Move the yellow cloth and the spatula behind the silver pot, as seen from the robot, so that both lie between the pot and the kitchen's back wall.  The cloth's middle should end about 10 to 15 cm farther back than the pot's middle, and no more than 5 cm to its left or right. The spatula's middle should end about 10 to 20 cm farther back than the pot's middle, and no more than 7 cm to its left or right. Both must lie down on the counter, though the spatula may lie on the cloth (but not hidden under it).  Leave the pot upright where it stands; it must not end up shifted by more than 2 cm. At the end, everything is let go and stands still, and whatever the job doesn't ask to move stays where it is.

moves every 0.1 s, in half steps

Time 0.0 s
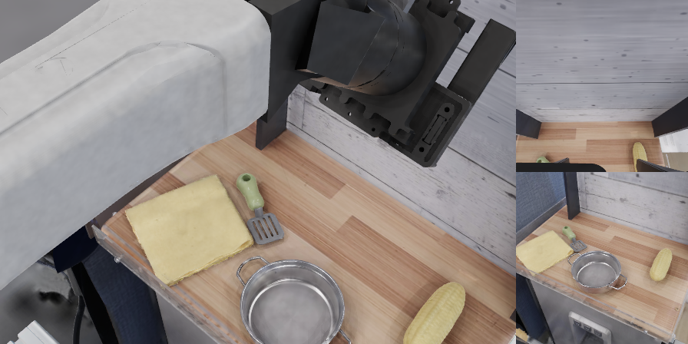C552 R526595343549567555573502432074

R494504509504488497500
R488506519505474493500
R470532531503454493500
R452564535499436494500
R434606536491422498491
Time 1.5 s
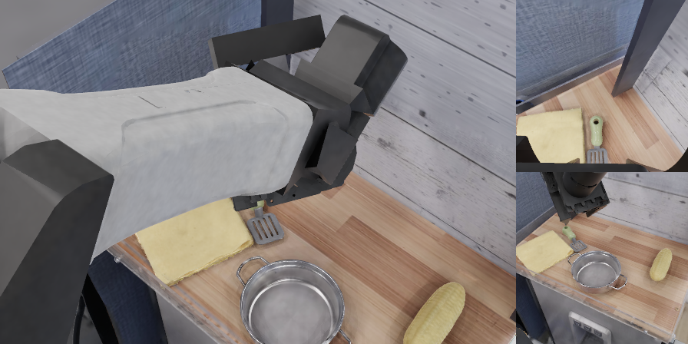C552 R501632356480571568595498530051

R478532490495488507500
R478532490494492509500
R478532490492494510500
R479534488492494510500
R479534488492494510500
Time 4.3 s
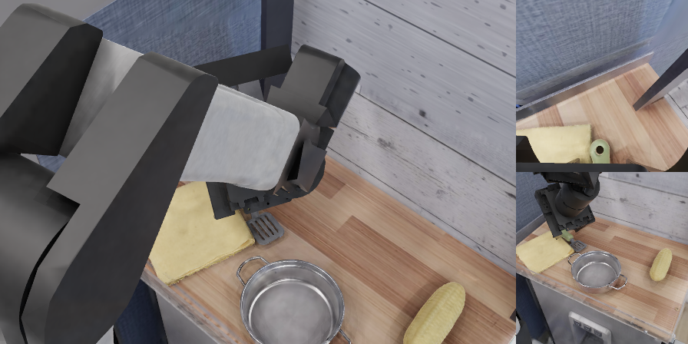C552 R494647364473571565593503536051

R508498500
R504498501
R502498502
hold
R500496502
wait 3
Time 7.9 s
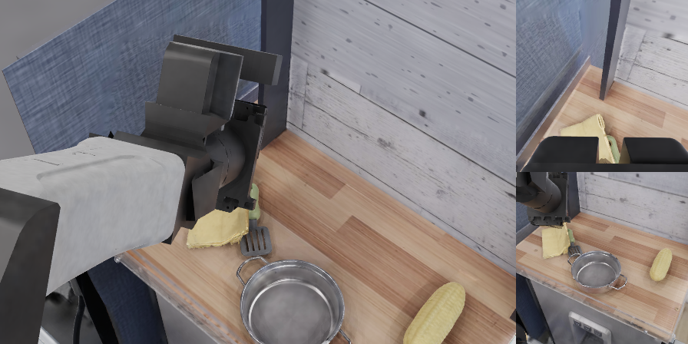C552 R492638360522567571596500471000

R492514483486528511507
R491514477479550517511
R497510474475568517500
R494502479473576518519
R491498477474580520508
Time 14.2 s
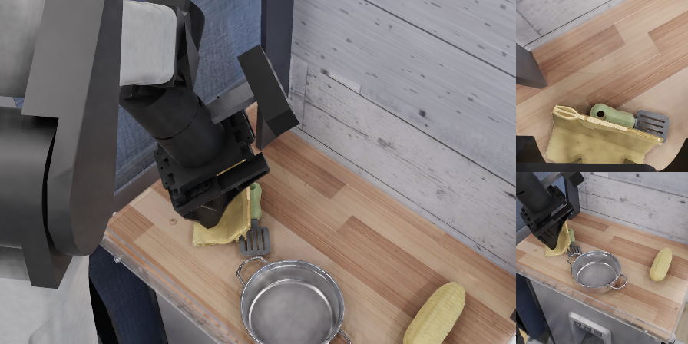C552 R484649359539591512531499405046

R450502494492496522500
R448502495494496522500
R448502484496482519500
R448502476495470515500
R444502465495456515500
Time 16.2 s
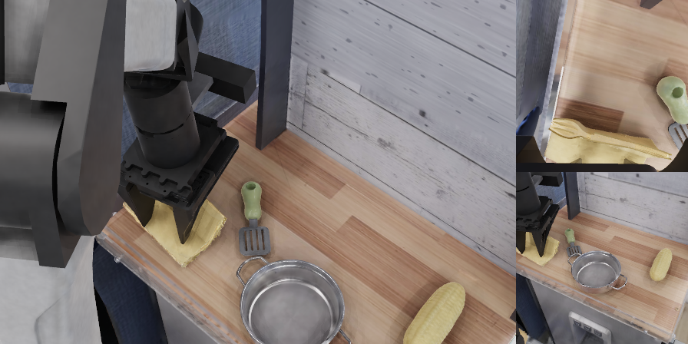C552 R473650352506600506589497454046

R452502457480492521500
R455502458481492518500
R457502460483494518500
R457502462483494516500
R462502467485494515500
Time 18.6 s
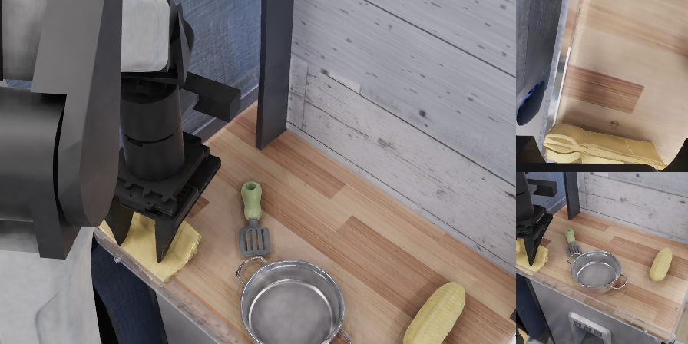C552 R467650346497600497590501457046

R509502523518542488500
R514502528523560483500
R518502529523572481500
R521502532521580481500
R526502535517584482500
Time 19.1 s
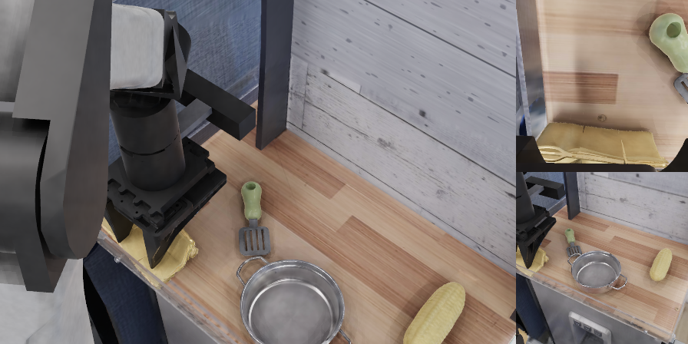C552 R467650345503600502575499434046

R529502539515588483500
R529502541515592485500
R527502541514596487500
R524502538512596489500
R522502536511596492500
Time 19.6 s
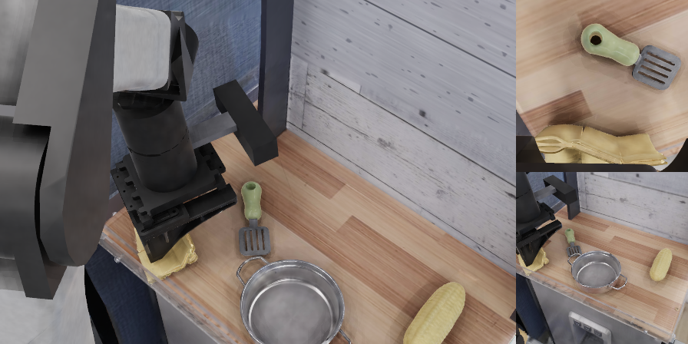C552 R469650349510600502539498408046

R519502531509594494500
R517502525505592497500
R516502519502590500500
R515502513501588504500
R512502510502582510500
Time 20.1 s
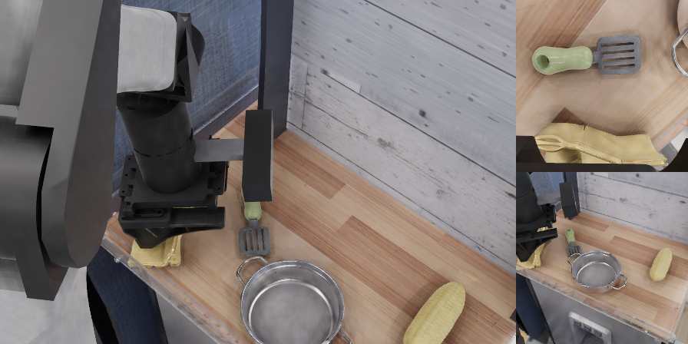C552 R468650353508600501493501400046

R511502506501578514500
R514504497500560510500
R516504490499544506500
R520504488498528498500
R522504487497520495500
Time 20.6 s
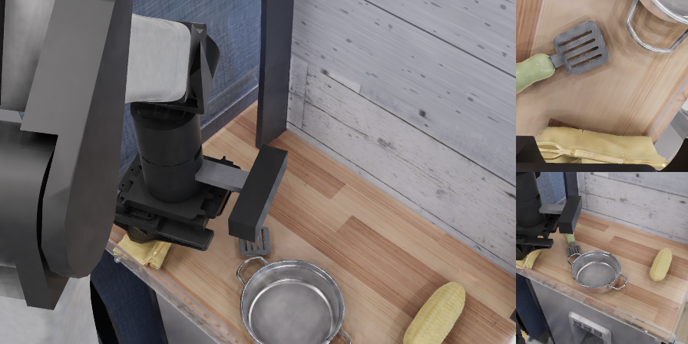C552 R467650354499600501466501406046

R522504487494514493500
R523502485494510493500
R523502485494508491500
R523504485494508491500
R523504485494508491500
R523504485494508491500
R523504485494508491500
R523504485494508491500
R523504485494508491500
R523504485494508491500
R523504485494508491500
R520500490494508489500
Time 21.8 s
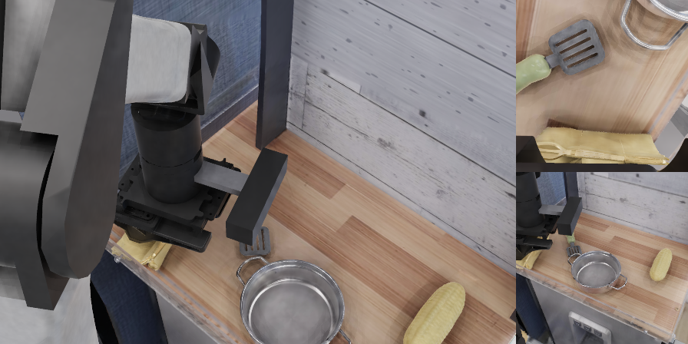C552 R467650355498600501464501407046

R515496495493508487500
R522496495493510485500
R528496496492514483500
R537496492492512483500
R545496489492508483500
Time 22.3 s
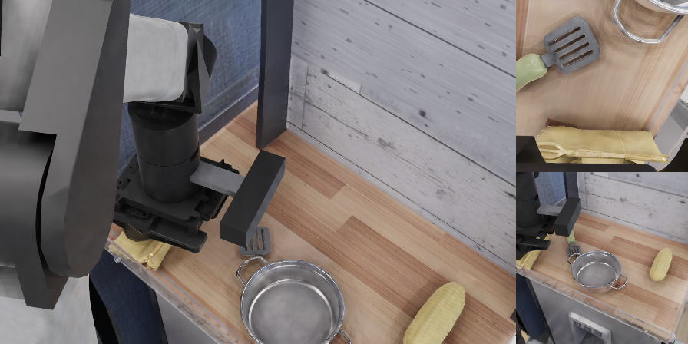C552 R466650355498600501461500408046

R548496486493506485500
R550496485493506485500
R548496484493506485500
R548496486492506483500
R546498484492504483500
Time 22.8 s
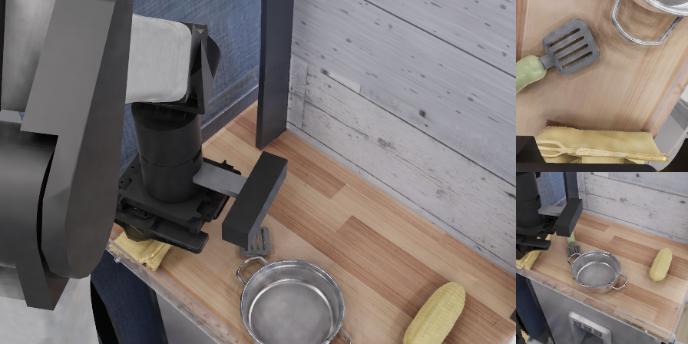C552 R467650355497600501460500408046

R546498484492504483500
R546498484492504483500
R546498484492504483500
R544498487494504481500
R537498490494504481500
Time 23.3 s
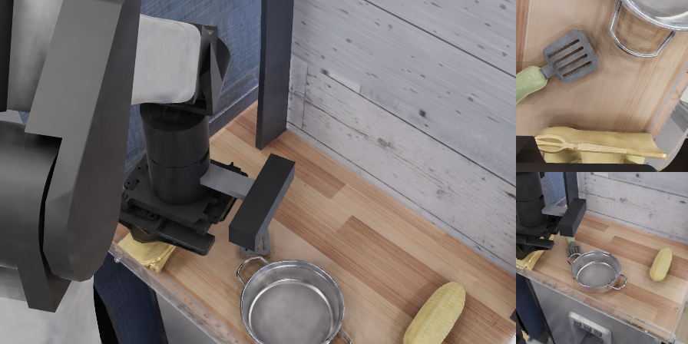C552 R469649354498600500459499409046

R531498493496502482500
R528498496497502484500
R520498498500502488500
R515498501500500492500
R509498502
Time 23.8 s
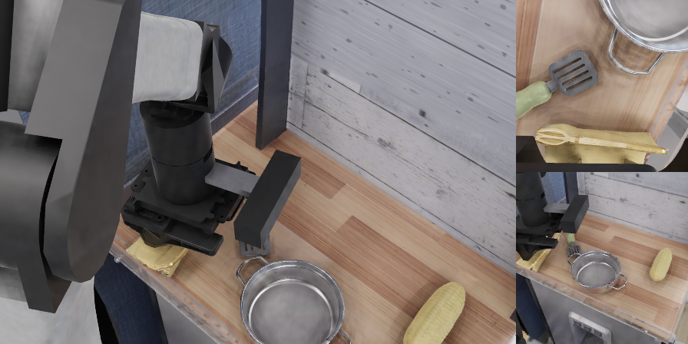C552 R472650353504600497459499409046

R505498505
R503498505
R501498506
R499498504
R499498504
R498498502
R498498502
R496498503
R496498503
R496498503
R496498503
R491496506506498509500
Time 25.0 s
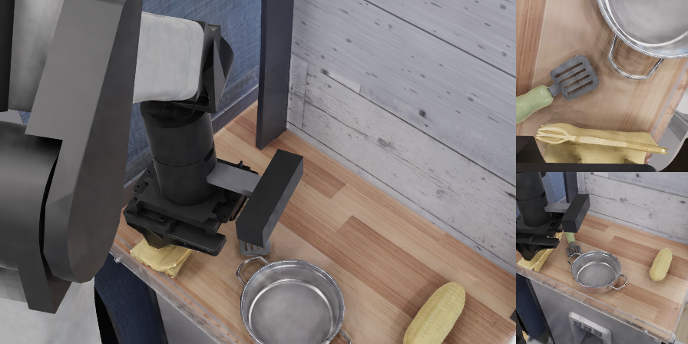C552 R473650353505600497459499409046

R486496509510496516500
R484494512514496526500
R476494513520496535500
R474496514522496538500
R472496514523498540500
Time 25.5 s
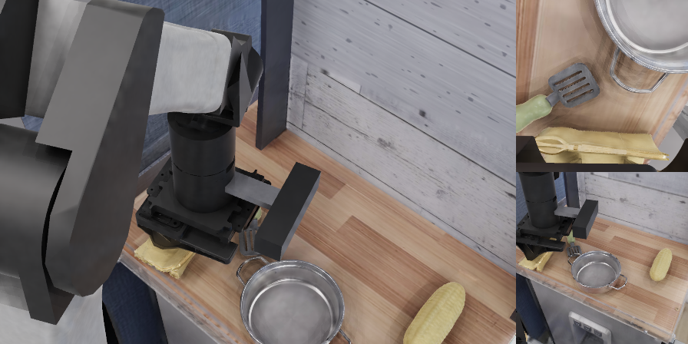C552 R474649353494600502458499409046

R469498517517498533500
R465498520514498526500
R458498525513496522500
R451498531515496523500
R448496533518496529500
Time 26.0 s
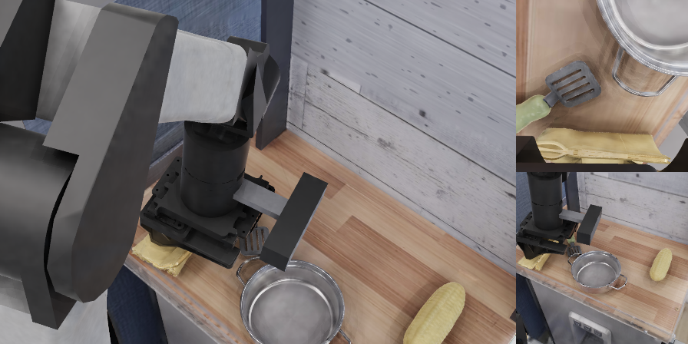C552 R473649354487599506457500410046

R444496536520496535500
R444496536520496539500
R446498536521498541500
R453500528516498536500
R460500523512498528500
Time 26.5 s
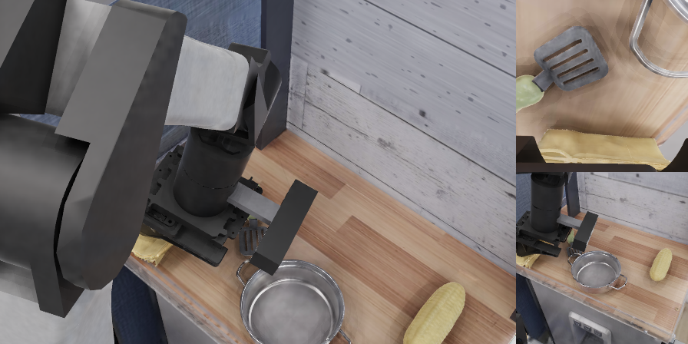C552 R468649357475596512457500410046

R467502517509498523500
R472502514508498519500
R474502514508498517500
R476502511508498517500
R476502511507498515500
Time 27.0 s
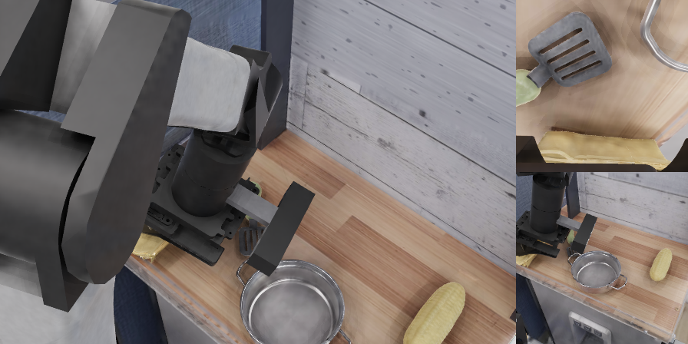C552 R467649358472595514457500410046

R477502509505498513500
R485502505504498509500
R490502502501498506500
R494502499
hold
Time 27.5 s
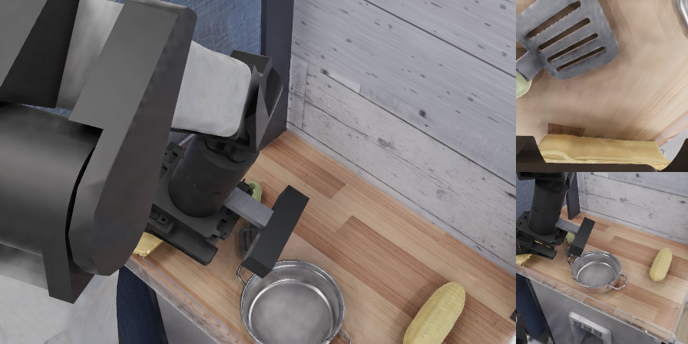C552 R464649359466592516458500409046

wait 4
R498490490492500491500
R494478481485502485500
R503462473477488468500
R515444466471476451500
R539434473476456435500
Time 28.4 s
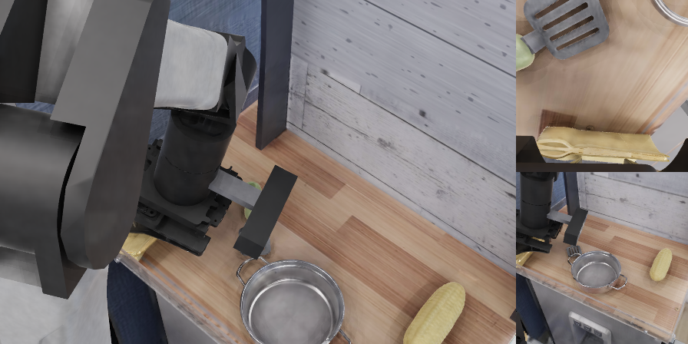C552 R463647357477597504466496406046

R555432480483440428500
R564436495496428423505
R569440506506422421505
R571448508513414428500
R572446512521410432500
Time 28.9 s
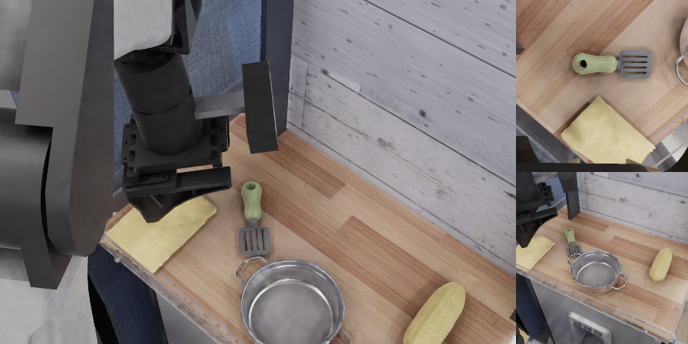C552 R470642356513599500506499400050

R575440519530406437500
R575442519534404438500
R564448521535400444500
R553450530538396449500
R548452533541390461500
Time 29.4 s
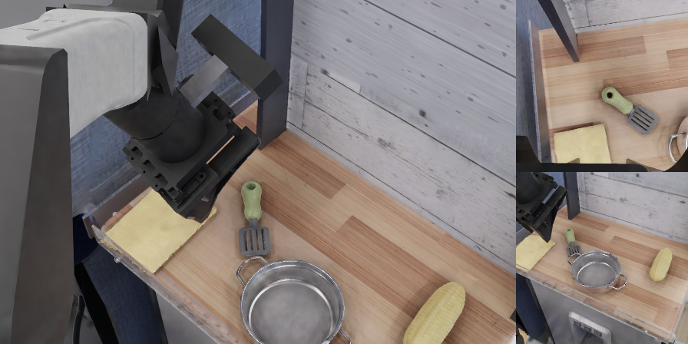C552 R481639354533589532568501427050

R542454534544384468500
R541458530545382478500
R534462526545378480500
R529470521542384487500
R525478513537390490500
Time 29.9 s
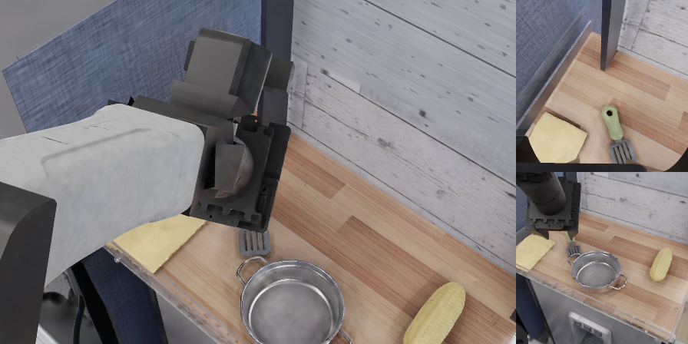C552 R492640351509580559598504480050

R521474512531422491500
R517472513525448493500
R503478514518468496500
R497480513512480500500
R496482511510488500500
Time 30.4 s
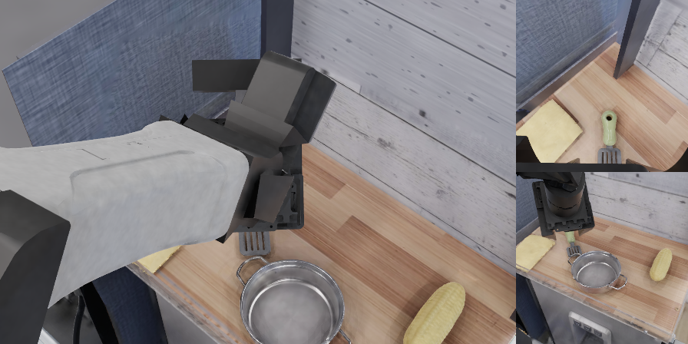C552 R495639351494575566600502506050

R498480511510494500500
R500480510508496500500
R502480510508498500500
R502482508508498498500
R504482507508498498500
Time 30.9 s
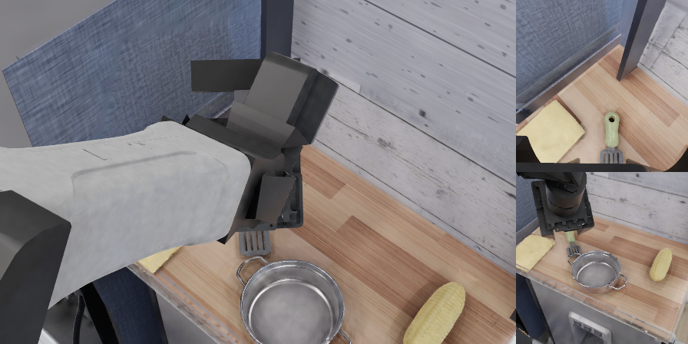C552 R494639352492574567600503508050

R504484507506500499500
R504484507
R504486507
R503488505
R503492505
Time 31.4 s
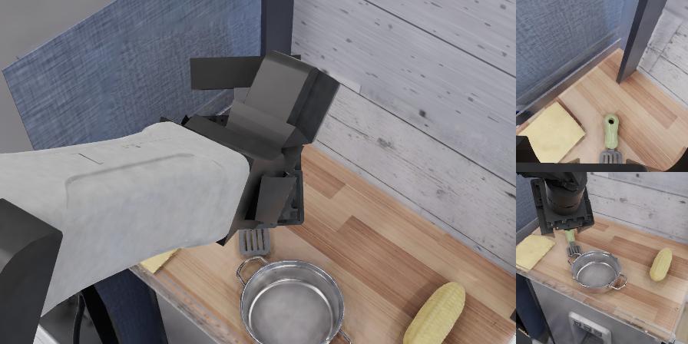C552 R494638352492572569600503508050

R503494505
R503494505
R503496504
R500498502
hold
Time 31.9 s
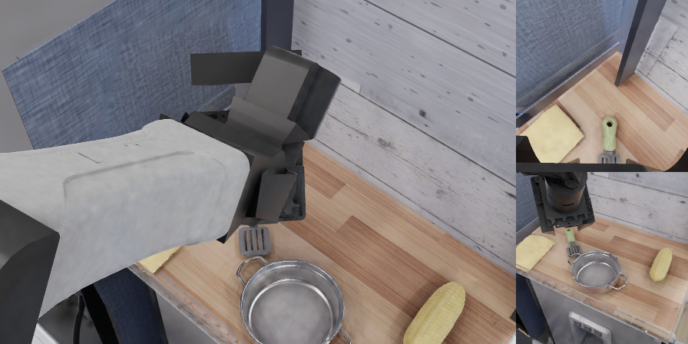C552 R495637353493572569600502508050

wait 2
R506504517507504496500
R512506536515508493500
R511518551521510492500
R503542553519510492500
R493568534504506499500
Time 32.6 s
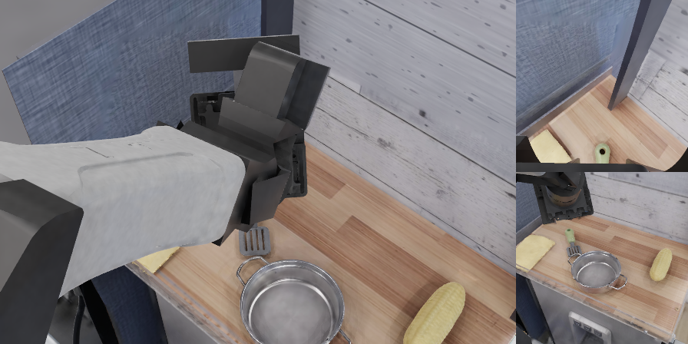C552 R496636362496562578600498507050

R493576518493504504500
R498570500485504505500
R498568488479504506500
R497554486480504504500
R500540490486504503500
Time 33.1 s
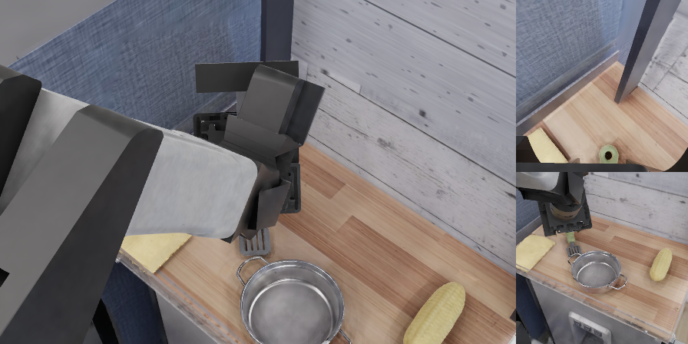C552 R495645363493566575600502507050

R501526494490504500500
R501520494492504500500
R503520495492504500500
R501520494492504500500
R501520494492504500500
R501518494492504500500
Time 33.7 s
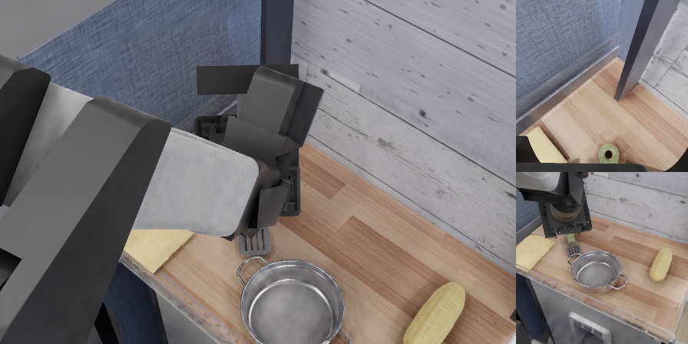C552 R495647363494568573600502506050

R501512494
R501508496
R500504498
hold
hold
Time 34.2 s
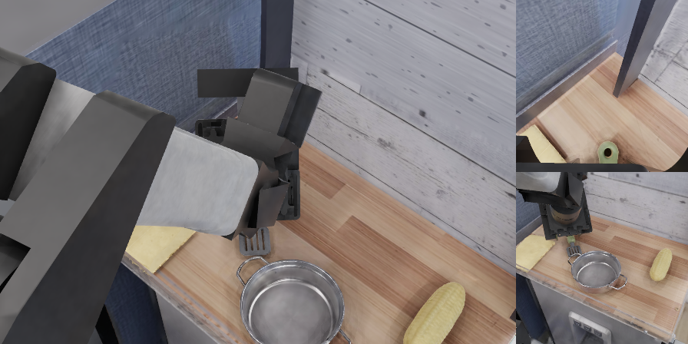C552 R495648362495569572600502505050

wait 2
R505502495
R509502492498502500500
R509502492498502500460
R507502492498502498460
R507502492498502500464
R507504492498502500483
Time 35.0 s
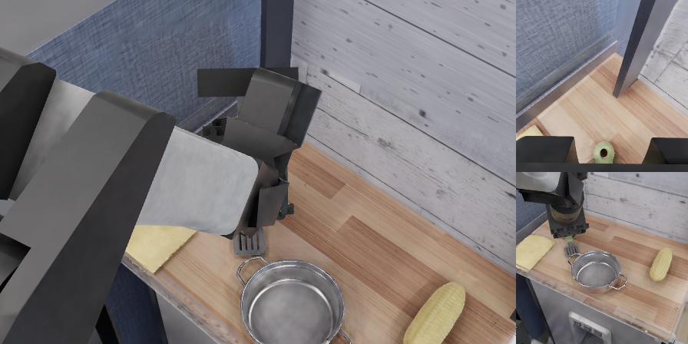C552 R495648362495569572600502505017

R505502493498502500484
R505502493498502500484
R505502493
R513490503504504497490
R519476512507506496490
R534460517513520493490
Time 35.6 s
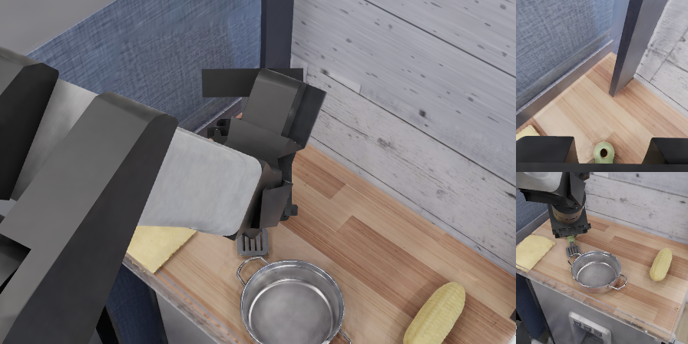C552 R497648362497569572600501503017

R548446523519534492490
R563438516521552494490
R579430514525566493490
R596438498523572493490
R605452486519572494490
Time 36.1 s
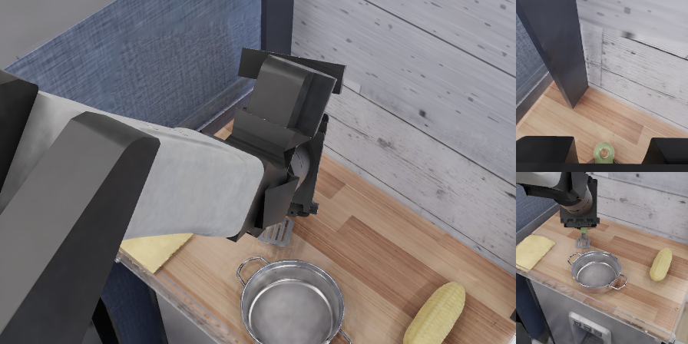C552 R506643362519567572597500475017

R618466467515572495490
R626470457513570495490
R623476454511564496490
R617484453509558496490
R591510458502544502490
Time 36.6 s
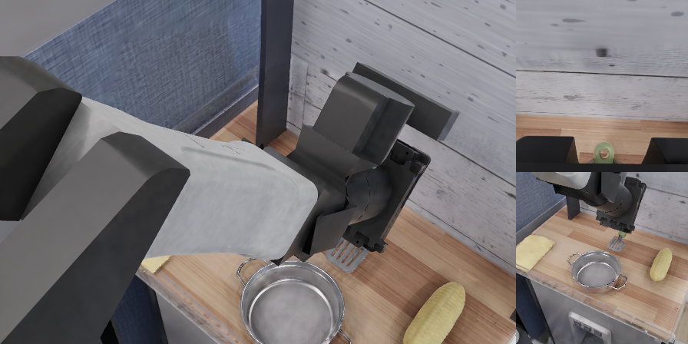C552 R531642350550565556575500433017

R568530465495530507490
R541538483493516508490
R522538497493506508490
R507524505
R503510505
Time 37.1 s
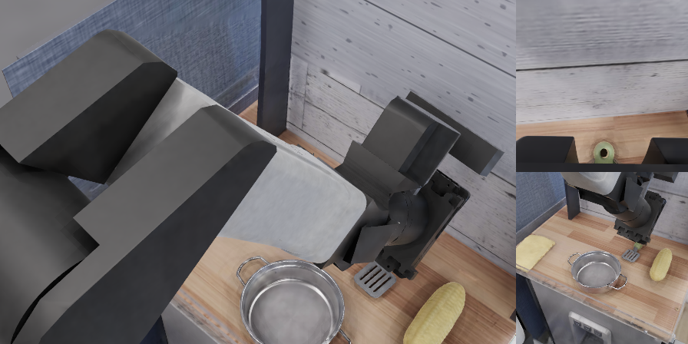C552 R538648346552571548568500426017

R501502504
hold
R501502504502500500522
R501502504502500500522
R501502504502500500521
hold
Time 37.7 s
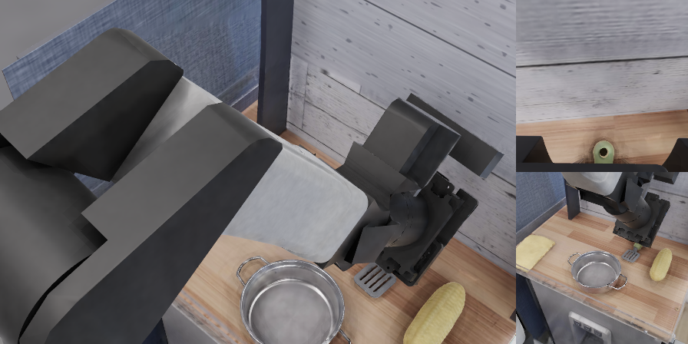C552 R538649346552571547568500426039

R501496504
R501496504
R501496504
R501496504
hold
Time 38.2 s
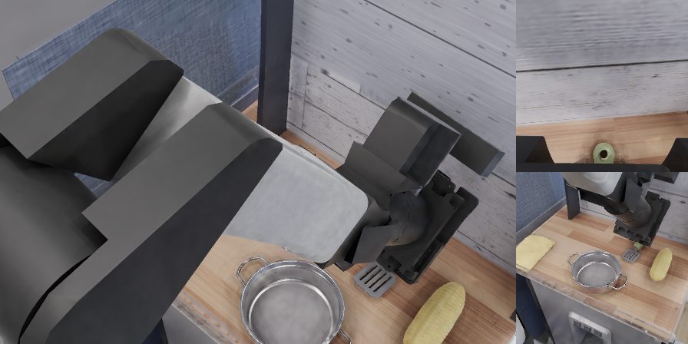C552 R538649347552570548567500426038

hold
hold
hold
hold
R496502499
R498502498
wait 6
R493490495502500500500
R491478494505498497500
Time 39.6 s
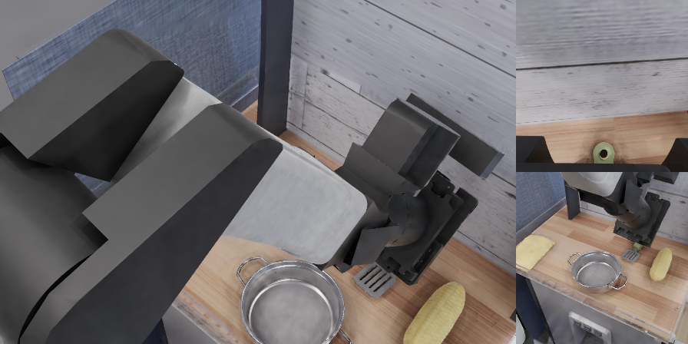C552 R538649346552570548567500426038

R470458492507498494500
R456438493509500492500
R423432504509496494500
R392444512507492496500
R368472513503490504500
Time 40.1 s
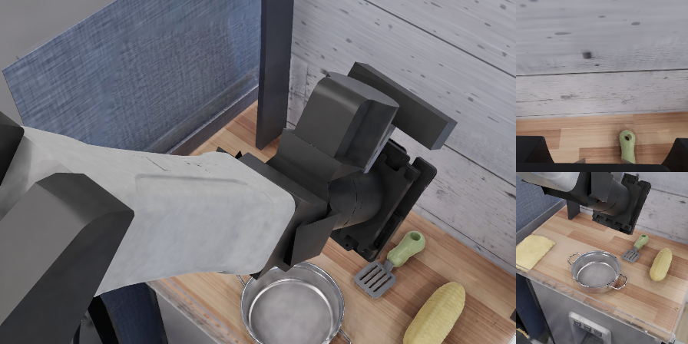C552 R528637349554562557571503430038

R360496507499492506500
R362508504498496509500
R365512502497498507500
R371514507497498507500
R376516512497498505500
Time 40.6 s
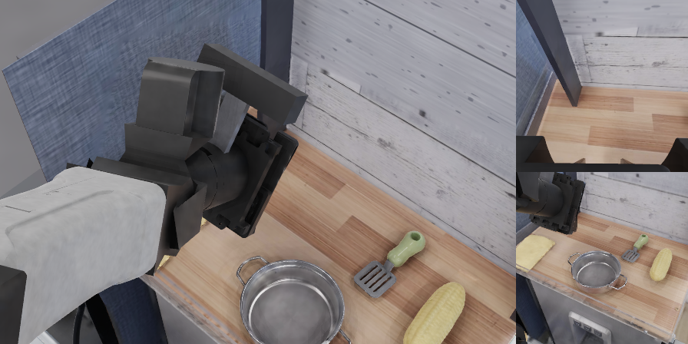C552 R493636356542561568581508442038

R388526513493498504500
R398536511490498502500
R433558500478500501500
R458568493471500498500
R489554494473504496500
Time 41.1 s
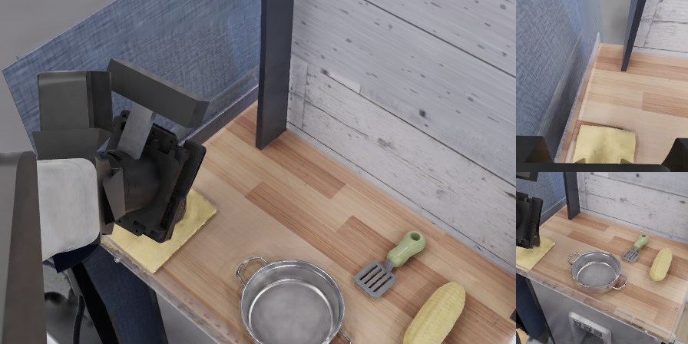C552 R474646357534568564586505449038

R502536500478504494500
R505514505487504497500
R503514495487502497500
R502514491489502498500
R502514489489500498500
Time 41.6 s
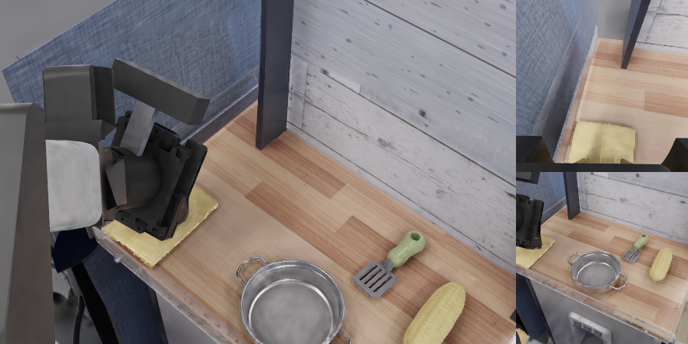C552 R474648359536570562585503448038

R502514489489500498500
R502512489489500498500
R502512489489500498500
R501512487489500498500
R501512485489500498500
